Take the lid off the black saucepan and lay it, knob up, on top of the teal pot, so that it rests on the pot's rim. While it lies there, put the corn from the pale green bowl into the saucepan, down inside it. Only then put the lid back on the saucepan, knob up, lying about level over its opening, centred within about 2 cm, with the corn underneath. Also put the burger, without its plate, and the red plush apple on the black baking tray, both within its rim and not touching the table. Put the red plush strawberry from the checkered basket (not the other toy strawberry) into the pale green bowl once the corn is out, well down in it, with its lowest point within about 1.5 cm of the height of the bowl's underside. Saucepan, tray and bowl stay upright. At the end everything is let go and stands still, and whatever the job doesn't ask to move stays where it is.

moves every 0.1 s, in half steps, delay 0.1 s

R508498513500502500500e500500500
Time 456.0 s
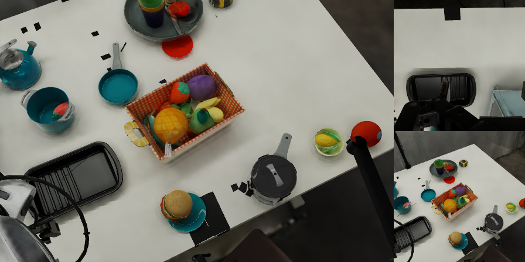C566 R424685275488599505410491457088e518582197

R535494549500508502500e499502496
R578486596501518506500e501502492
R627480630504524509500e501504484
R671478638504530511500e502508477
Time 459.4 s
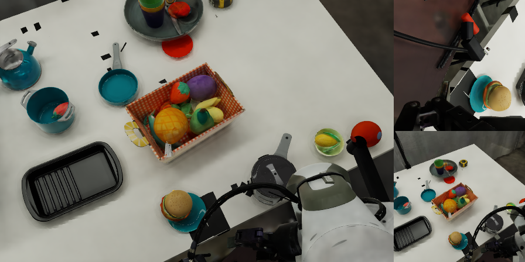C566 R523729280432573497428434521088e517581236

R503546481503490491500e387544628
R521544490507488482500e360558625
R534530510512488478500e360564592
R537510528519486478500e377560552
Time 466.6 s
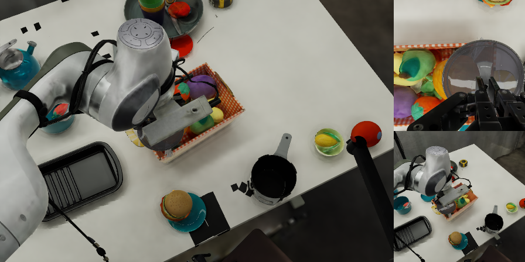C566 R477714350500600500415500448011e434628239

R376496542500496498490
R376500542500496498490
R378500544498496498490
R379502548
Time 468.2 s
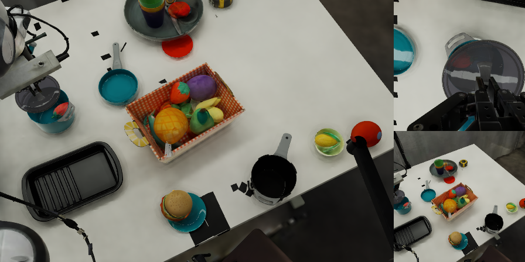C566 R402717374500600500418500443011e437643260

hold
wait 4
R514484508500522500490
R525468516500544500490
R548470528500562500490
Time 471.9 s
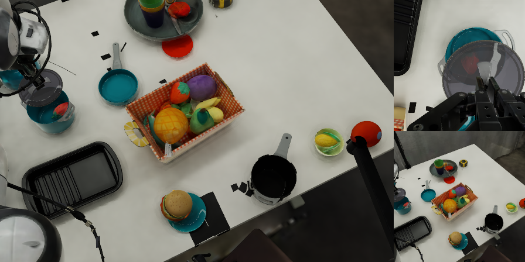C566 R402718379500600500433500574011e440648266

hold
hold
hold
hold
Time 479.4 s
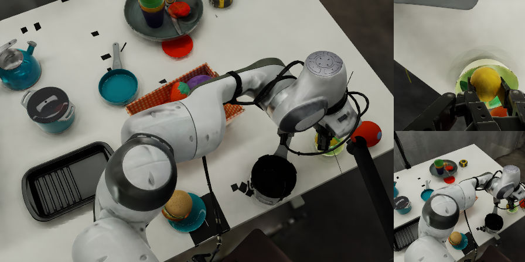C566 R589751355529596492524500597031e475656294

R490472502500500500471e495468497
R482444503500500500471e486456490
R458404501501488504471
R442386492497478507490
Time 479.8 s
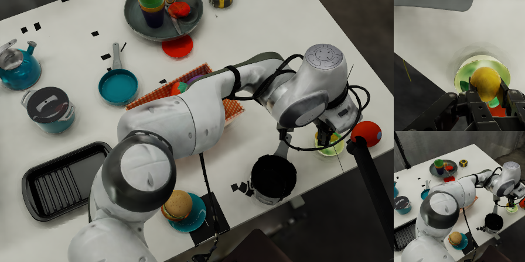C566 R586743356528596493522500598029e473650292

R411410469496466511490
R394438452497458515490
R391478424499454516490
R395494411501452516490
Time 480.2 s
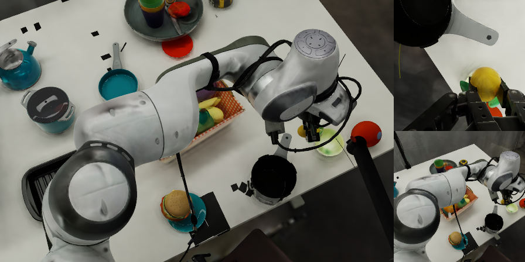C566 R568727350520598497495504600029e462634282

R412504404504458513490
R428502405504466511490
R454502427503482508490
R471502450e470496459
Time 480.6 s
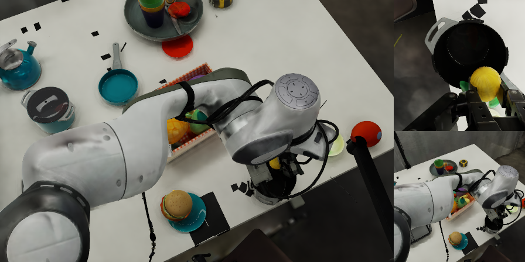C566 R550727330511599503467501594029e451622266

R493500481e481512483
R497500494
R501498504
hold
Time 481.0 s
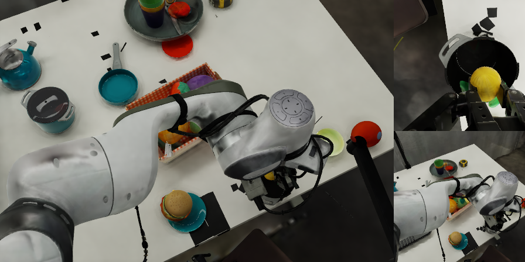C566 R547728326510599503466500594029e447622261

hold
hold
R502520502
R504542501
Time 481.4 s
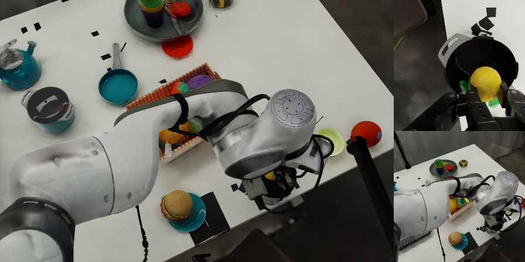C566 R547728326510599504466500594029e448622262

R511568502
R513574506
R511566506
R509554506
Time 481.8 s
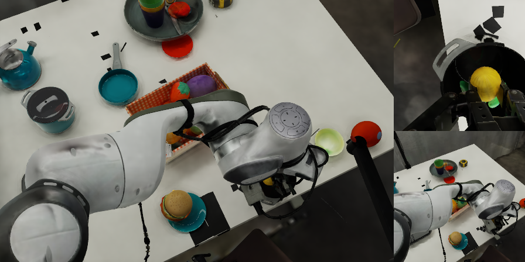C566 R549741326509599503466500594029e450627268

R505538505
R505528503
R504514501
R502504502
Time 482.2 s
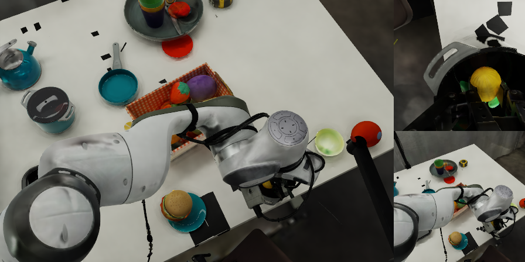C566 R549748327510599503466500594029e451631272

hold
hold
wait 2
R502500500500500498514
R500500500500500498508
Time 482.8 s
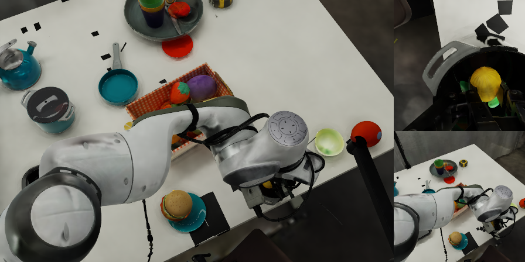C566 R550749327510599504466500594029e451631272

R498472498500500500508
R493444497
R473402499
R456384502498496500500
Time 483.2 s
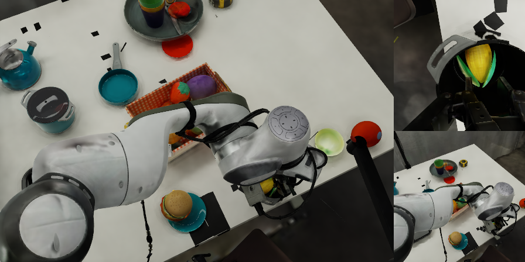C566 R549741327510599504466500594037e449628268

R412412518498492500500
R381452529498490500500
R369478538498490498500
R373474541500490498500
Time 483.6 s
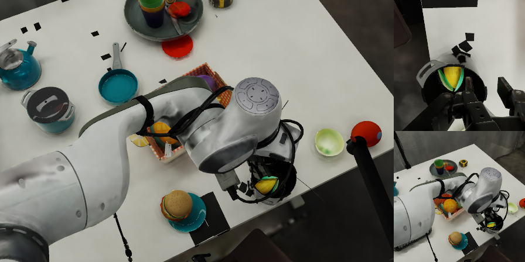C566 R529725332510599505460500591037e442621252

R372470545500490500500
R376474542498490500500
R372482543498490498500
R372486545500490498500e479524473
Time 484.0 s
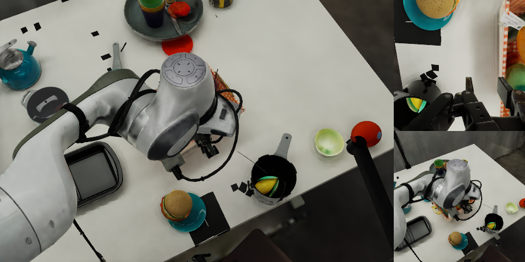C566 R497719343509599506451500587037e436623239

R372494545500490498500
R370498545498490500500
R370500547498490500500
R373496549498490500500
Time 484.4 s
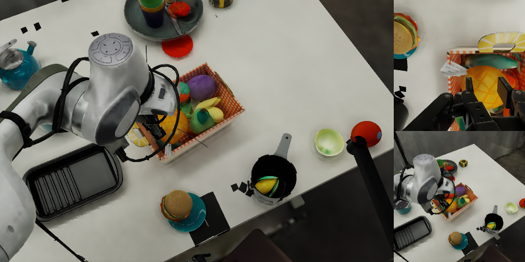C566 R472719351509599507445499583037e433627235

R373500549500488498500
R371502549500488498500
R371504549498490498500
R369504550498490500500
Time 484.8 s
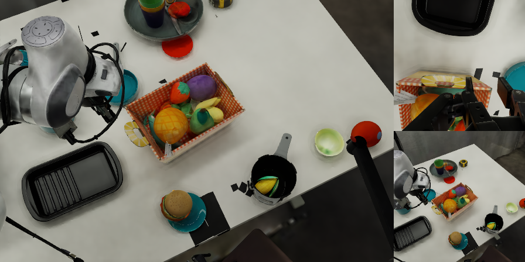C566 R443719360508599508437499578037e432631238

R371506553498492500500
R371508551500494498500
R380510548
R390510544
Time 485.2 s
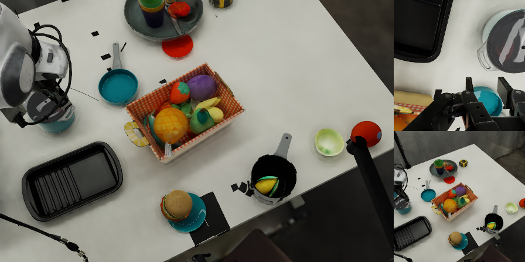C566 R412721371508599508432499574037e433639250

R425506534
R450502527
R480500514
R493498505
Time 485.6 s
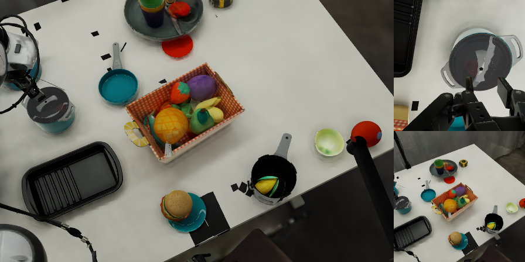C566 R400722376508599507433500574037e436645258

hold
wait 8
R502526500
R502550502
R503566506
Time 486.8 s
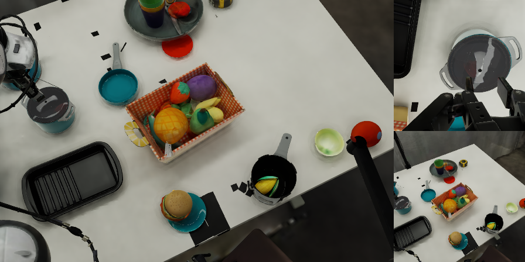C566 R400724376509599507433501574037e437646260

R501564508
R501544506
R499530506
R499514504
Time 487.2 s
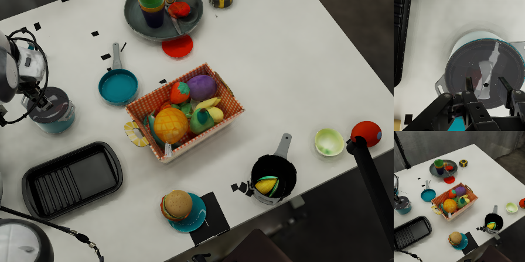C566 R401736376509599507433501574037e436651260

R496506503
hold
hold
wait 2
R500500502500500500463
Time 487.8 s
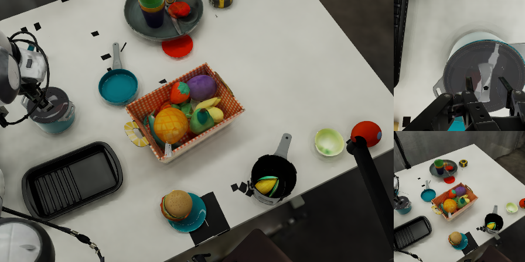C566 R401737377508599507433500574037e436652261

R500500502500500500463
R500500502500500500466
R500500500500500500476
R501474496500500500486
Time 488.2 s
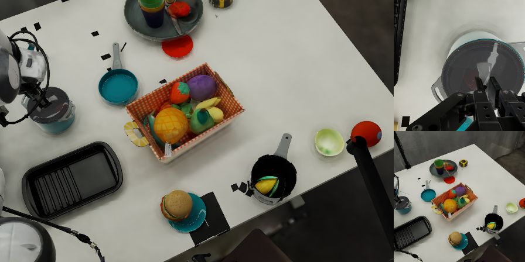C566 R401737377508599507433500574013e436652261

R503448493500500500489
R535428478498500500489
R569428467498500500489
R610452458
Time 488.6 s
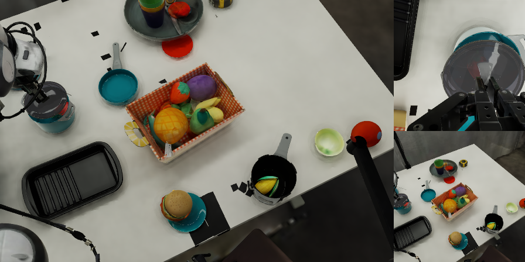C566 R405726375508599507433500574011e435646257

R624470454
R633482450
R629480451
R627478451
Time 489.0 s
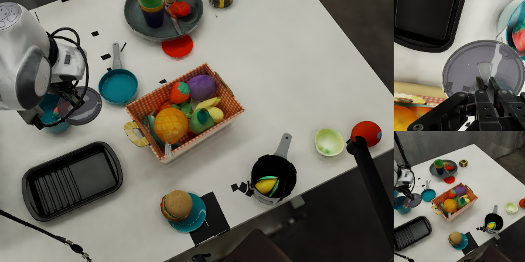C566 R431720367509599507433501574011e432635244

R628480453
R628486453
R628488453
R625490451
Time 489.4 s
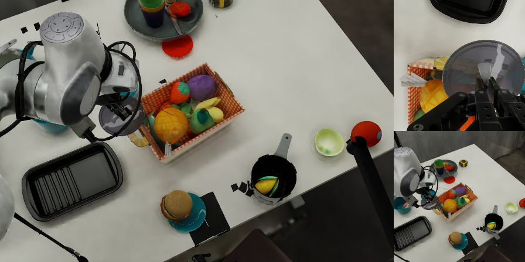C566 R459716358509599507433501574011e433627237

R627490451
R628494453
R628496453e509484505
R626500453e510488512
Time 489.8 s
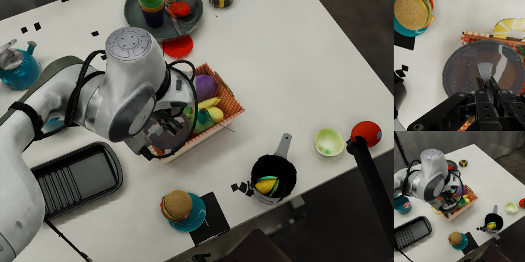C566 R486713348508599507433500574011e436622236

R626500455
R628504455
R628506455
R628508457
